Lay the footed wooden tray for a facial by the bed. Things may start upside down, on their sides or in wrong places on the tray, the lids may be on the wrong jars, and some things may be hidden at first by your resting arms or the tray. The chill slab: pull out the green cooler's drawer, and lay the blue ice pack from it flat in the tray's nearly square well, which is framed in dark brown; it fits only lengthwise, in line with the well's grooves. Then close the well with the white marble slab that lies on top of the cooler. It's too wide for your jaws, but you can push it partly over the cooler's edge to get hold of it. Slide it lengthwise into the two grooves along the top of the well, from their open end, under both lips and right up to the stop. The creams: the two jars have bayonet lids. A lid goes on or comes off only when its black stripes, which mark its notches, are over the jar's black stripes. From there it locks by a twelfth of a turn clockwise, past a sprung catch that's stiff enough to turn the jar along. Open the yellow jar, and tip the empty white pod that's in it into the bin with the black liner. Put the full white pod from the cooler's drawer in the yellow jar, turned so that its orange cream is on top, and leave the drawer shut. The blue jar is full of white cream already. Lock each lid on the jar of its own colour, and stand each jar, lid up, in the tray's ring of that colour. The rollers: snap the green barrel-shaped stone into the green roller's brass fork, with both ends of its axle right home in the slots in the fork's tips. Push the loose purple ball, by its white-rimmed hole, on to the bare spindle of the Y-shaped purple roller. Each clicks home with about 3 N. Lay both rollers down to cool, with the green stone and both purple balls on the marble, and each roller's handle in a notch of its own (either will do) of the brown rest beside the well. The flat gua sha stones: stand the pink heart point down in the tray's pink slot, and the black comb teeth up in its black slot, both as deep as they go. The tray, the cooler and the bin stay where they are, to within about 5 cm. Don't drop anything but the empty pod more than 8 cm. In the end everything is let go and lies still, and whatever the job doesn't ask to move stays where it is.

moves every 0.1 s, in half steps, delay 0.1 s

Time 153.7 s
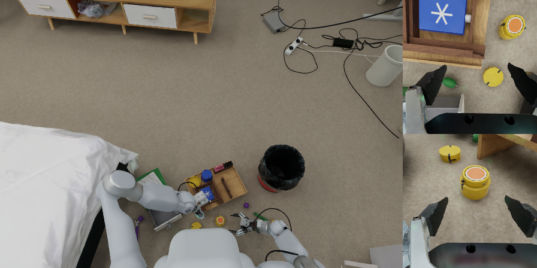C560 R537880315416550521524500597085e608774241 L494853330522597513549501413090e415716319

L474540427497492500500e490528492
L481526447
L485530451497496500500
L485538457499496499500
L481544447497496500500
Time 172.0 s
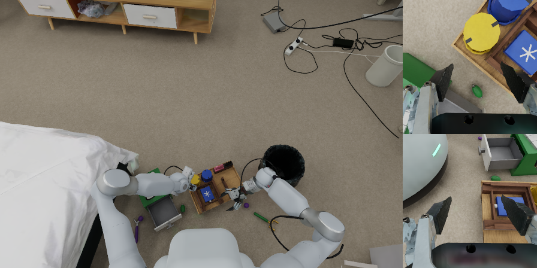C560 R525834330430565471460498592076e619747281 L478847364511595528588503453072e412711318

L479504438503470497500
L484506441499478499500
L487506439499478499500
L479502441504470499500e464532476
L483508440500478497500e468532477
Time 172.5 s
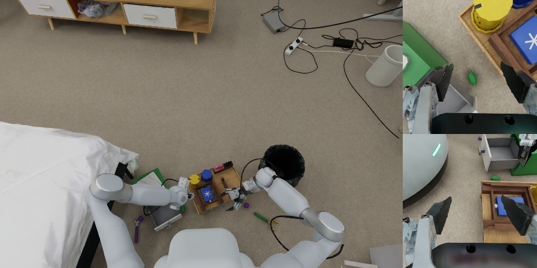C560 R525834330430565471460498592076e619747281 L472848350504594533597504476072e405715314

L486508440500478497500
L477502442504470499500
L483506443501478499500
L484506441500478497500
L476506438503470497500
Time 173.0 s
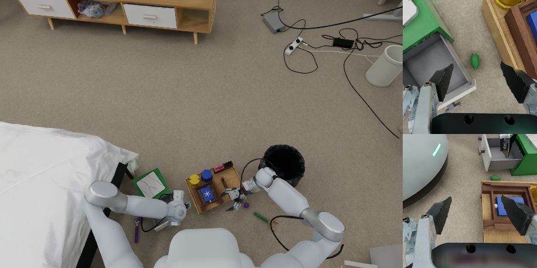C560 R525834330430565471460498592076e619747281 L466850337498593536600503499072e399722309

L483508443501478499500e481534476
L484506444501478499500e481538476
L476504441503470497500
L483506445501478499500
L483506445501478499500
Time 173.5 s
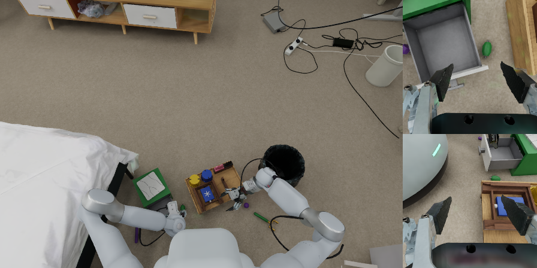C560 R525834330430565471460498592076e619747281 L459851323489592538597502523072e394730303

L476506441504472499500e479548462
L481508444500478500500e476548459
L487520450499480499500
L486526464503480497500
L481532461501482499500e486548458
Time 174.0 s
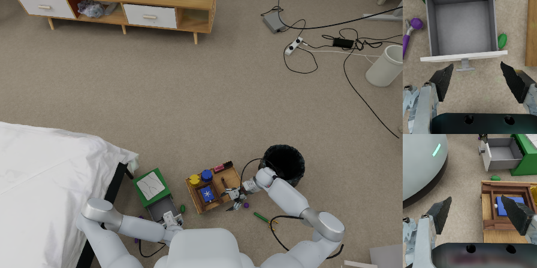C560 R525834330430565471460498592076e619747281 L455852313483591538591500541072e391738297

L484522474501488501500e482544454
L494524487500492500500
L500526500
L497524506e493526471
L500520503e490528466
